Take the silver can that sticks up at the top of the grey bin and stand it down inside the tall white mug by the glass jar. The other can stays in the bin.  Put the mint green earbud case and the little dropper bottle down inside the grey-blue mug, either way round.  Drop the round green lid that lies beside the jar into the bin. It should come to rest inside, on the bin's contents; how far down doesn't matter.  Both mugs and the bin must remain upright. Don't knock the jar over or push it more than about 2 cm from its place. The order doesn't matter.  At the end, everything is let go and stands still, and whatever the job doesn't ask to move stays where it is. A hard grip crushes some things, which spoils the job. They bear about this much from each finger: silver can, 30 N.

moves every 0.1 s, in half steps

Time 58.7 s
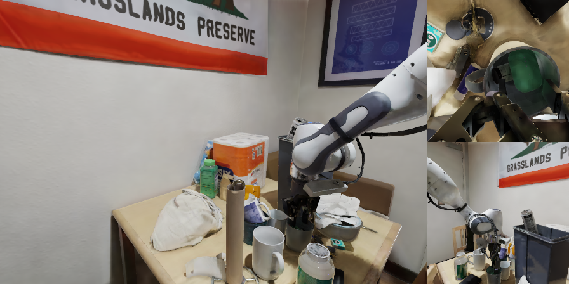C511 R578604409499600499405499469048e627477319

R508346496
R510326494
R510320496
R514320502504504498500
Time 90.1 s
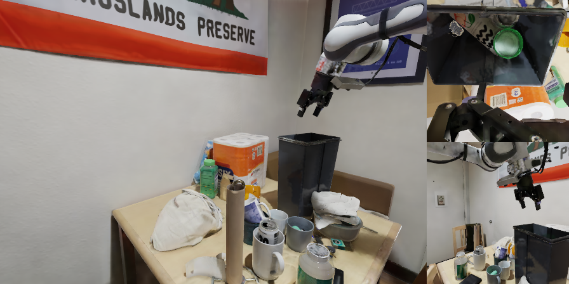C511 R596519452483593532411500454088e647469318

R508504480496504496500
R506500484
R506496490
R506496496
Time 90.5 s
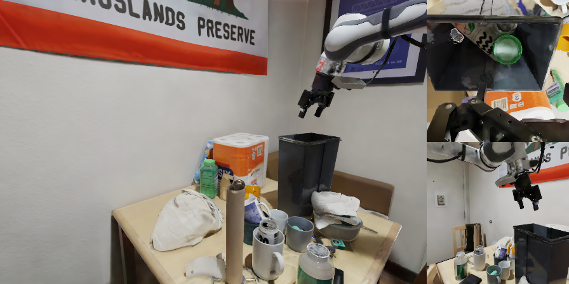C511 R596519450485594530411500455088e647469317

R504498500
hold
R498502502
R498502504
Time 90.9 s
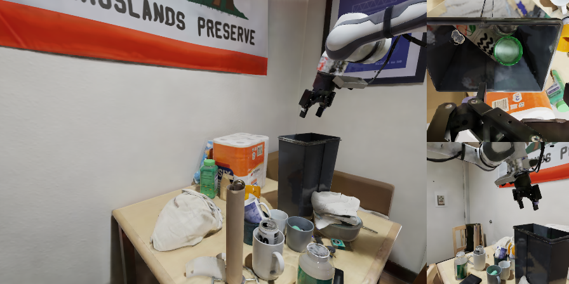C511 R597519450485594530411500455088e648469317

R498502504
R498500504
R500500504
R498500504
R500500504
R500500504
R500500504
R498500504
R498500504
R498500504
R498500504
R498500504
R498500504
R498500504
R498500504
R500498504
R500498504
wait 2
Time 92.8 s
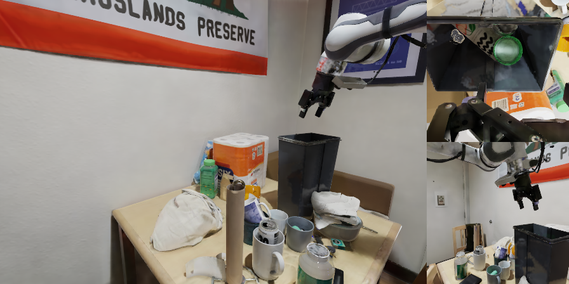C511 R596519450485594530411500455088e648469317

hold
hold
hold
hold
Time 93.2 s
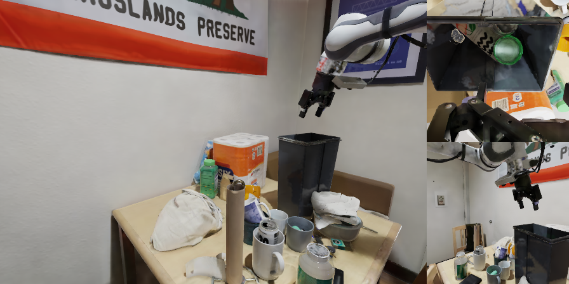C511 R596519450485594530411500455088e647469317

done
